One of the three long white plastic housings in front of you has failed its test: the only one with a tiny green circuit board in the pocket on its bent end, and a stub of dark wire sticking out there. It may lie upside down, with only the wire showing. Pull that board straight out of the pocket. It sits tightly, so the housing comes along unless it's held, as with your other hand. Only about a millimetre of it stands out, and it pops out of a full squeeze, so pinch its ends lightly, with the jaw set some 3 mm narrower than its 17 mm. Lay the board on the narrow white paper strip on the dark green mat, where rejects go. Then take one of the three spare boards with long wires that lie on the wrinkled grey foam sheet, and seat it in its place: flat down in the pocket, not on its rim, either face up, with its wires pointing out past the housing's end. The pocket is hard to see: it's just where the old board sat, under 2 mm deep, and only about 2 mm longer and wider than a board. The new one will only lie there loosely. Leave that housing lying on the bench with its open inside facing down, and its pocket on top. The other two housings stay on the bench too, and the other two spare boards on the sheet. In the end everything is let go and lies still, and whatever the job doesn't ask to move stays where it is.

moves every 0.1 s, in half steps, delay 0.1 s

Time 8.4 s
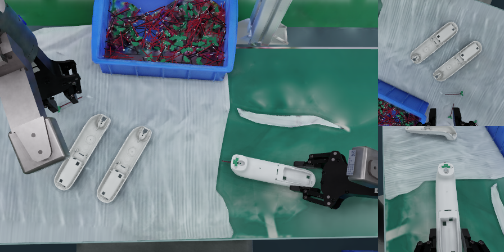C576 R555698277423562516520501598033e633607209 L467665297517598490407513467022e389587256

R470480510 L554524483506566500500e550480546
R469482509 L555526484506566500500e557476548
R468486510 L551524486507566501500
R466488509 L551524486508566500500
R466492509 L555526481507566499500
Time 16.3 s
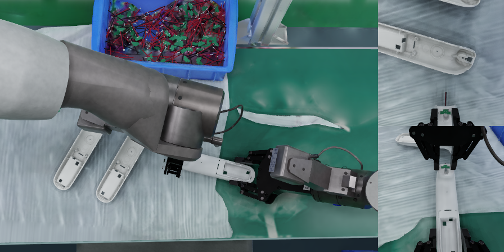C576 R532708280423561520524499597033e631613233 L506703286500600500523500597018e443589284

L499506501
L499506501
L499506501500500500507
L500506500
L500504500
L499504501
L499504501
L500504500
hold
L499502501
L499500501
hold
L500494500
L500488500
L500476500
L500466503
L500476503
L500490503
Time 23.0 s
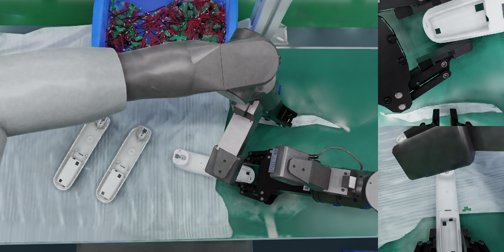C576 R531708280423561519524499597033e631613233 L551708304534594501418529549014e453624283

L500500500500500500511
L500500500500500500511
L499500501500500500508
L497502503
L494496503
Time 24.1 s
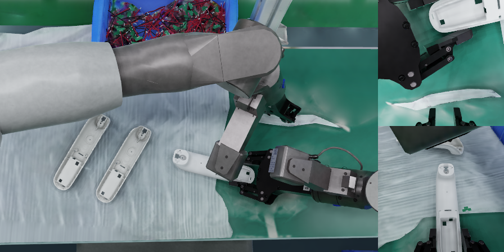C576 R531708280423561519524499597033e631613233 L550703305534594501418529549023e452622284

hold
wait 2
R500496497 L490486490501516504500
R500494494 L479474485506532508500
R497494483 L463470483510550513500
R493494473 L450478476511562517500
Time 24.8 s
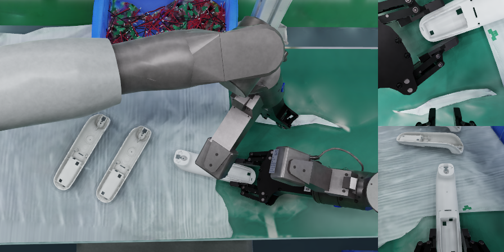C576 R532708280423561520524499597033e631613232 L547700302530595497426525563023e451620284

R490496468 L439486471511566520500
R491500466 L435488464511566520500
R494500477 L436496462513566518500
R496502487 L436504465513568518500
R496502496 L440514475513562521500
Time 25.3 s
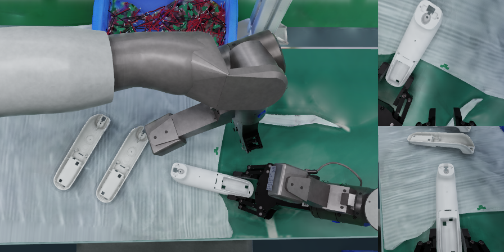C576 R531707274423561520524499597033e632612230 L533698293512599495472508596023e451610286

R496502496 L455518478510556518500e535426493
R496500496 L473526485506538511500e535444493
R499500496 L475532500507520510500
R499500496 L487522501504506504500
R499500496 L497508497
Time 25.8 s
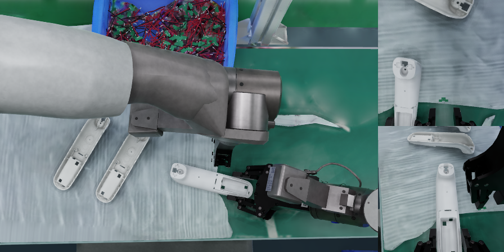C576 R530708274423561520524499597033e632612230 L524704290500600500505500600023e456599285

hold
hold
hold
L499506499
L499512499500502500500
L497514497
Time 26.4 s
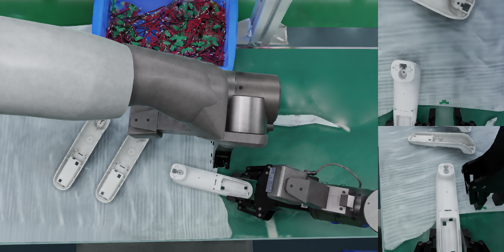C576 R530708274423561520524499597033e632612230 L524705289500600500506500600023e456599285

L496514499
L497514500500502500500e510496499
L499512501e510494499
L497508506
L500506506
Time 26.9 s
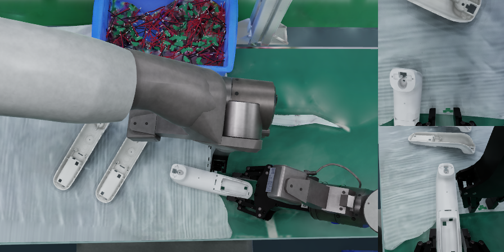C576 R530708274423561520524499597033e632612230 L523709288500600499508501600023e457600285

L501504504
L500504503
L500506503
L500506503
L500506503
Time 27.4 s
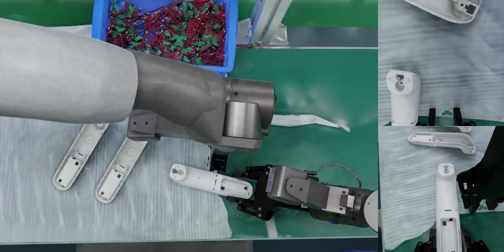C576 R530708274423561520524499597033e632612230 L523710289500600499508501600023e458600285

L500504503
L500500500
hold
hold
hold
L500502500
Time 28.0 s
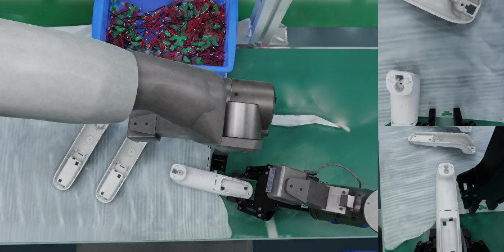C576 R530708274423561520524499597033e632612230 L523710289500600500508500600023e458600285

hold
L500506500500500500490
L500508500500500500490
L500508500500500500492
L500506503
L500504503
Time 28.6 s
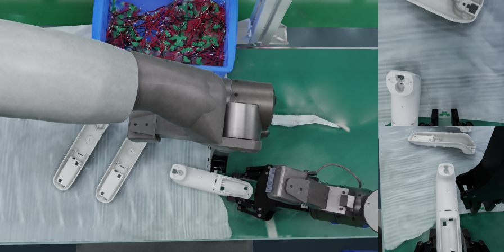C576 R530708274423561519524499597033e632612230 L523710288500600499507501600016e457601285

L500504503
L500504503
L500504503
L500504503
L500504503
L500504503
L500504503
L504478507501498499500
L509450508501494496500
L537432528504472484500
L561432546508454474500
L581458552508446469500e482518504
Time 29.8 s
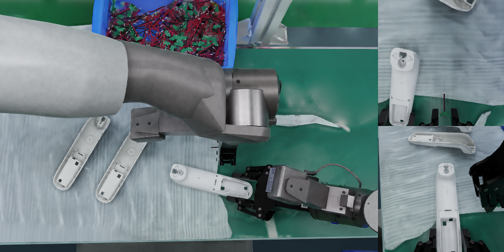C576 R530708274423561519524499597033e632612230 L528701292507600502494498600016e455600285

L589480555507446467500e504522501
L574504553510450473500
L560518542507454476500
L537530520503472483500
L521534510501486490500e500554497
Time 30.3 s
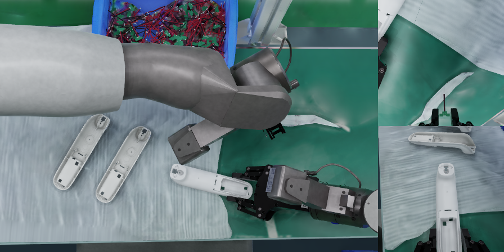C576 R530708274423561519524499597033e632612230 L547700304528594517450499587016e453608285

L509522506500494497500e499540499
L504508499
hold
hold
hold
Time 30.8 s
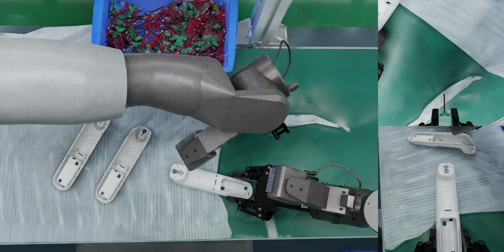C576 R530708274423561519524499597033e632612230 L548703304529594518448500586016e453614285

L500506503
L500512503
L500512500
L500514500e496528496
L500516500e496532496
L500514497
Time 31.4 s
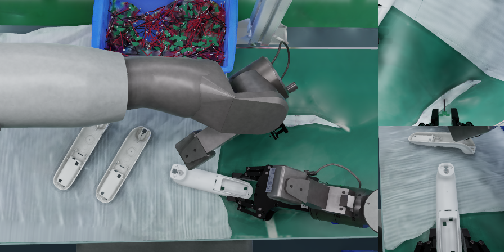C576 R530708274423561519524499597033e632612230 L548706305529594518448499586016e453616285

L500510500
L500508503
L500506500
L500506500e496518496
L500506500e496520496
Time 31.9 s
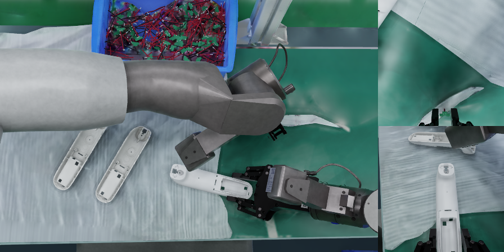C576 R530708274423561519524499597033e632612230 L548708305529594518448499586016e453619284

L501506499
L499506501
L499506501
L499506501
L499506501
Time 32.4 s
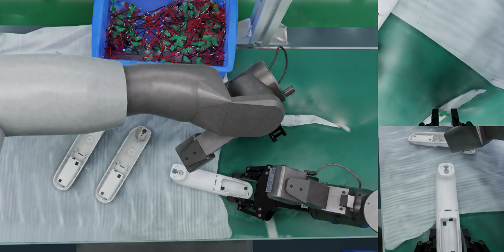C576 R530708274423561519524499597033e632612230 L548709305529594518448500586016e453622284

L500500500
hold
L500498500
hold
L499500501500500500509
L499498501500500500509
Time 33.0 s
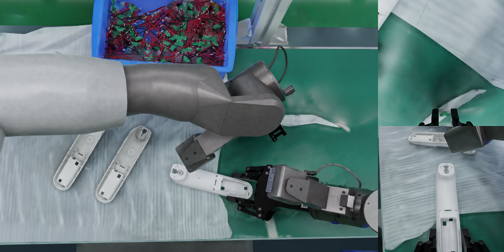C576 R530708274423561519524499597033e632612230 L548709305529594518448500585017e453622284

L500498500500500500507
L497500503
L496494504
L496486504
L497472506
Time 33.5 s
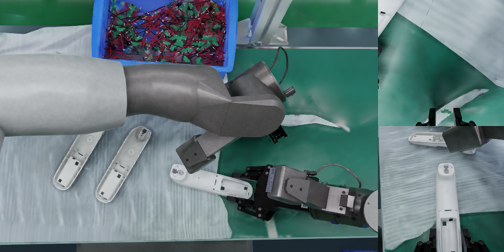C576 R530708274423561519524499597033e632612230 L548708304529594517448501585023e453621284

L501460504
L501470504
L500486503
hold
hold
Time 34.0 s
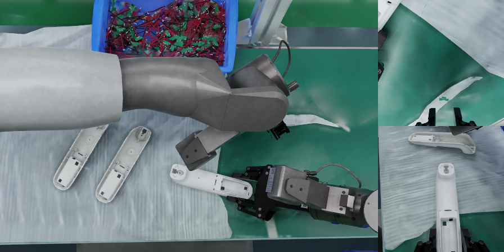C576 R530708274423561519524499597033e632612230 L548703304529594517448500585024e451619285

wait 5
L465486504497490503500
L431470508496478504500
L397462516497474506500
L378462515496474504500
L369466519496476504500
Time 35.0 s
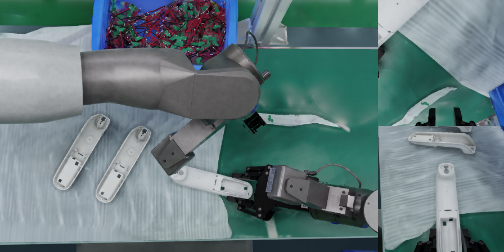C576 R530708274423561519524499597033e632612230 L532698306523596518436501577024e439615285

L367468521496478504500
L367470521496478504500
L366472522496476504500
L366478522496476504500e402488454
L364482523496476504500e406492447
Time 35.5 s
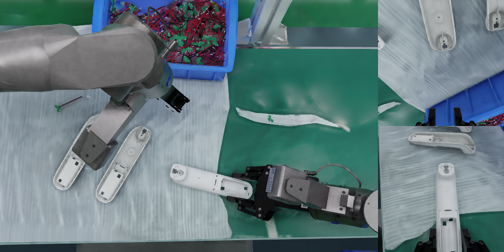C576 R530708274423561519524499597033e632612230 L499691311515597517422501562024e413608278

L367486526494474503500
L367488529494472503500
L366498536493466504500
L366506539492462506500
L386530550489450506500
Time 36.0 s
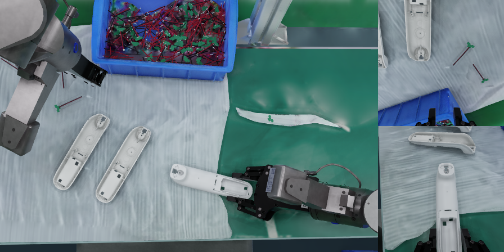C576 R530708274423561519524499597033e632612230 L466688317508599515409501541024e396606267

L408550559486440506500
L456568547483442506500
L496576533482448504500
L513562515484462502500
L506546508490470501500
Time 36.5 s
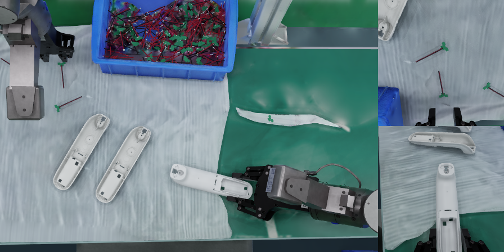C576 R530708274423561519524499597033e632612230 L453700328501600503400501495024e399609270

L501524501496484501500e516498513
L501512499e510492507
hold
hold
hold
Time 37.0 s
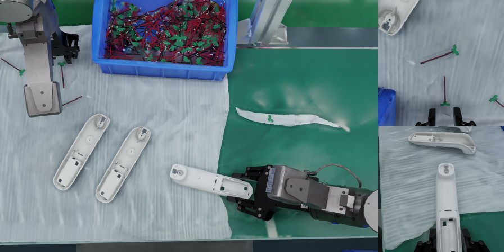C576 R530708274423561519524499597033e632612230 L453705329500600500401500485024e403610272

hold
L499506501
L499512501
L497514500
L497518497
L497518497e509496506
L499518499e509492506
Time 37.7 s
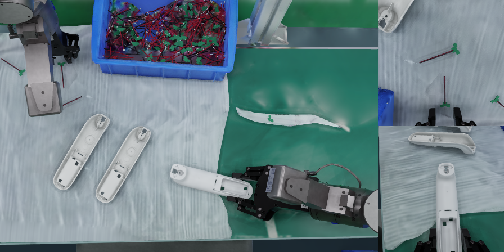C576 R530708274423561519524499597033e632612230 L453707329500600501401500485024e403610273

L497510500
L499506501
L500506500
L500508500
L499508499
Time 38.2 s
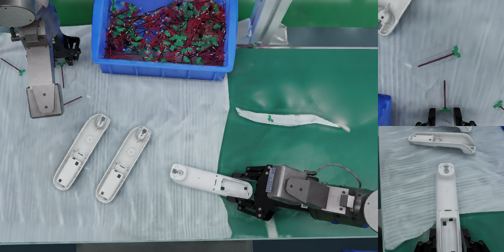C576 R530708274423561519524499597033e632612230 L453709330500600501401500485024e404609273

L499508496
L499508496
L500510497
L500510497
L500510497
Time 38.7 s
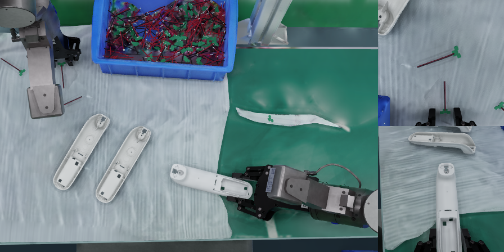C576 R530708274423561519524499597033e632612230 L453710330500600501401500485024e404610274

L500510497
L500500500
hold
L499500499
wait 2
L500502500
L500506500500500500489
L499508499500500500489
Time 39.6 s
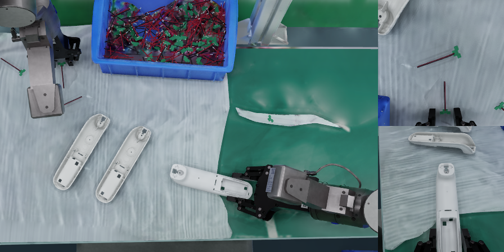C576 R530708274423561519524499597033e632612230 L453710330500600500401500485023e404610274

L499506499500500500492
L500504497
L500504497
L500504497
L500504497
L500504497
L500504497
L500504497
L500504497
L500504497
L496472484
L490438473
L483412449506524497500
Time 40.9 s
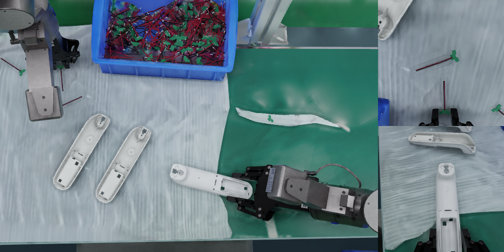C576 R530708274423561519524499597033e632612230 L452706326499600499401499485016e400608270

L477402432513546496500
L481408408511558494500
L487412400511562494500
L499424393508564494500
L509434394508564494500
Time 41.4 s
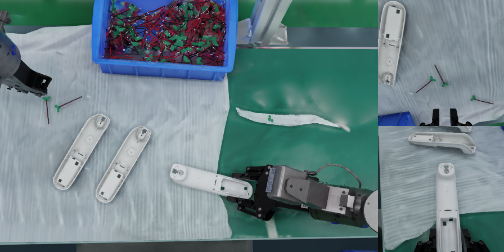C576 R530708274423561519524499597033e632612230 L447687307504600506404502529014e386600255

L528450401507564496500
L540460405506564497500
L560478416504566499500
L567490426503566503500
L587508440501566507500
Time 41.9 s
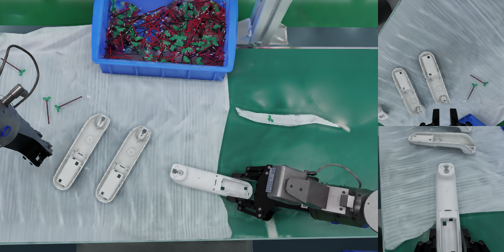C576 R530708274423561519524499597033e632612230 L457678284511599506435502576014e382595247

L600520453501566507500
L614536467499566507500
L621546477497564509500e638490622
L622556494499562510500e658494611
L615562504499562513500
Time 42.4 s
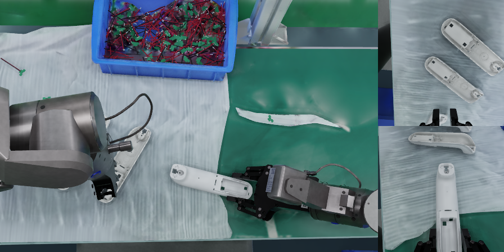C576 R530708274423561519524499597033e632612230 L484685276507600502487499599014e406591271

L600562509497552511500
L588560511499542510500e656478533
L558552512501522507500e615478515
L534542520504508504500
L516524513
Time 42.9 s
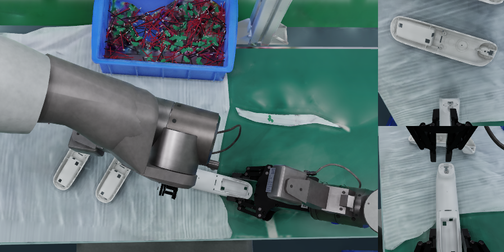C576 R530708274423561519524499597033e632612230 L505699278501600500523500597014e439589284

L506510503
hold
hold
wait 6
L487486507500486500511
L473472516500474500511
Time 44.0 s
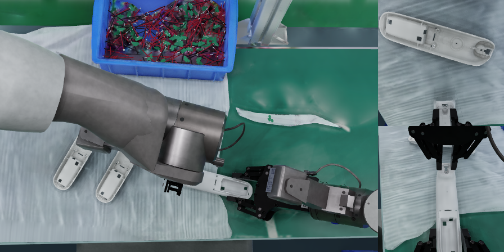C576 R530708274423561519524499597033e632612230 L506701279500600500521500598015e441590284

L459472524500456500508e450480490
L454478527500442500500e450476488
L438484543504436501500
L431486544503434500500
L423490547501434501500e449456472
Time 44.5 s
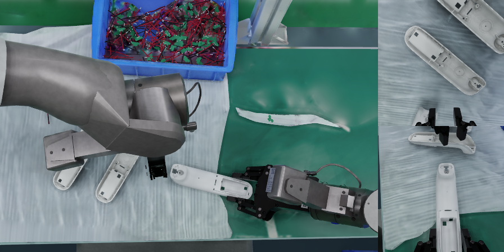C576 R530708274423561519524499597033e632612230 L495696285500600499475501597024e429587281

L420492550501436501500e452456469
L411494556503436503500
L410496554501434501500
L411498556501434501500
L413500554501434501500e429520469
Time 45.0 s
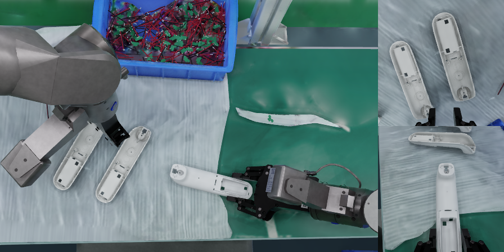C576 R530708274423561519524499597033e632612230 L476696296500600498426501567024e415581275

L415504551503434503500e428534471
L427510543501432499500
L435514537501434499500
L432518537500434500500e453540476
L446520529500440500500e456550479
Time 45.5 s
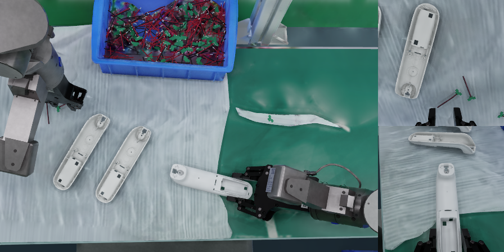C576 R530708274423561519524499597033e632612230 L457698307500600500401500514024e402586269

L463522520499444499500
L476528513499468499500
L477534514500486500500e487538496
L486524506e489532497
L497510500
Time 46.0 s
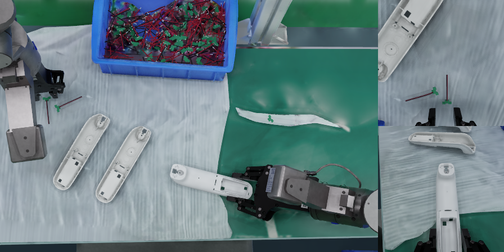C576 R530708274423561519524499597033e632612230 L448704312500600500402500483024e396595266

hold
hold
hold
L499504501
L497510500500502500500
L497512500
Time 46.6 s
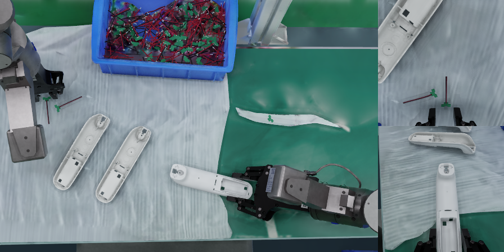C576 R530708274423561519524499597033e632612230 L448705312500600500402500482024e396597266

L497512500
L496514499500502500500e496518499
L497514497e494520497
L500510497
L501508499
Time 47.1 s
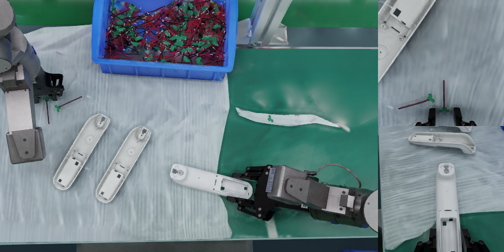C576 R530708274423561519524499597033e632612230 L447709312500600500401500483024e395599266

L500506500
L500506500
L501504501
L501504499
L501504499
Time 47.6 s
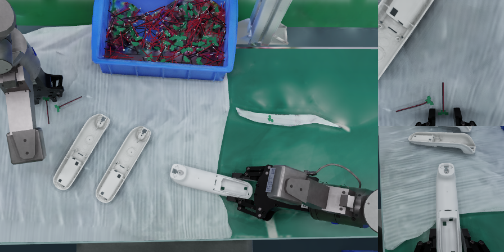C576 R530708274423561519524499597033e632612230 L447710313500600500401500483024e395600266

L501506499
L500500500
hold
L500498500
hold
L501500499
L500502497
L500504497500500500489
L501506496500500500489
L500506494500500500492
L500504494
L500504494
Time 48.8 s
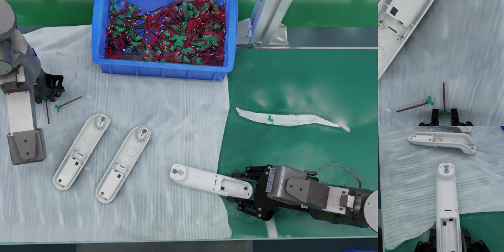C576 R530708274423561519524499597033e632612230 L447710313500600500401500483016e395600266

L500504494
L500504494
L500504494
L500504494
L500502494
L500502494
L500504494
L503486494501508499500
L506468491504516499500
L515454490511532494500
L524450493517542491500
L534456486515544490500
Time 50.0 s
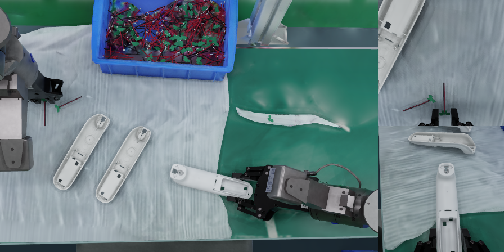C576 R530708273423561519524499597033e632612230 L448705311502600505400502500016e392598263

L541460481513546490500
L549464476511546491500
L554468474511546491500e489508489
L562472468510548493500e496512496
L565480463506546494500
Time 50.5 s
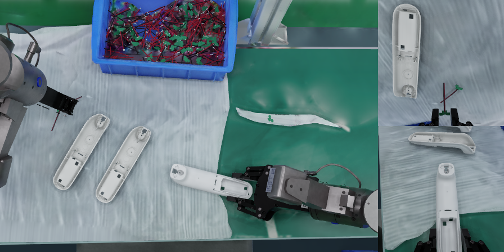C576 R530708273423561519524499597033e632612230 L459697306513598513409507541016e389597259

L570484460504548496500
L572488459504550499500
L575492456503550500500
L576494454503550500500
L576496457501550501500
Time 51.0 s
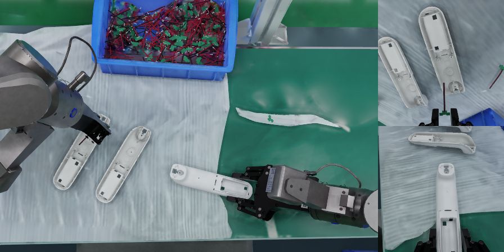C576 R530708273423561519524499597033e632612230 L476694296520597510434506575016e394598264

L576500454501550504500
L573502457501548507500
L572504459500548508500e588472553
L566508464501548510500e601462549
L558510473504548513500
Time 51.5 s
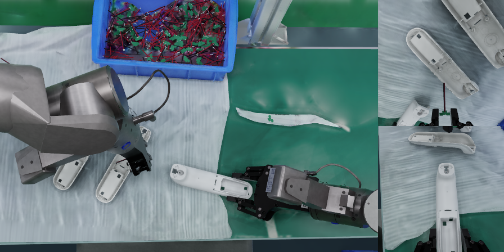C576 R530708273423561519524499597033e632612230 L494695285518598501472504596016e411596276

L549514476503548514500
L547516476503546517500e613464525
L535518484503540517500e610456513
L521518496506538517500
L509516503507528513500
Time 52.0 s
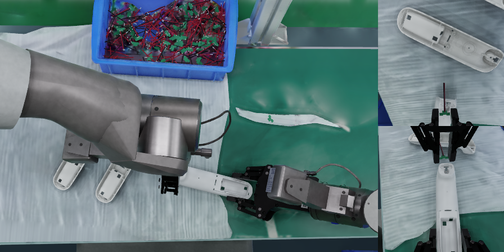C576 R530708273423561519524499597033e632612230 L505699278505600498511501599016e436589283

L506512500504520510500
L500506503503510506500
L501500504
L500498506
L500498506
